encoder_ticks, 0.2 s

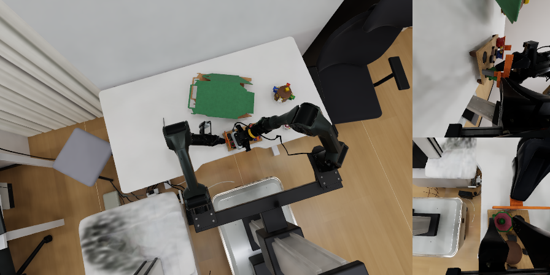R joints 45 132 -54 -72 -27 27, 207 46 67, -7 58 -81, 100 7 -3, 40. L joints -1 145 -54 -77 63 90, 234 102 82, -23 -87 -44, -11 -42 90, 0. Camera 42 257 1255, 20 -6 -98, -29 -96 0
2559,3548,1430,1231,1744,2357,40,2034,3693,1435,1171,2765,3069,0

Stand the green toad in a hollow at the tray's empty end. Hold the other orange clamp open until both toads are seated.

2561,3550,1428,1232,1745,2363,33,2034,3693,1435,1171,2765,3069,0
